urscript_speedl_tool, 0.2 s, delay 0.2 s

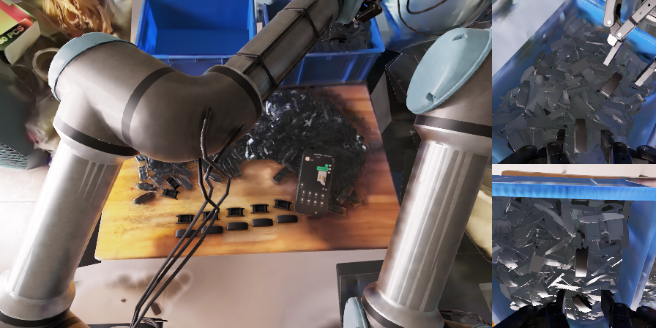R 289 586 763, -53 85 -3, 5 0 -100, 44. L 177 581 749, 25 94 22, 64 1 -77, 43. Camera 753, 2 89 46, 100 -2 0

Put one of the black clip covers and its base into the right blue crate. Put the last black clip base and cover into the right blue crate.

speedl(in_tool([-0.001, 0.002, 0.000, 0.00, 0.00, 0.00]), a=5) # right
rq_move(126) # right
speedl(in_tool([0.000, 0.000, 0.000, 0.00, 0.00, 0.00]), a=5) # left
rq_move(128) # left
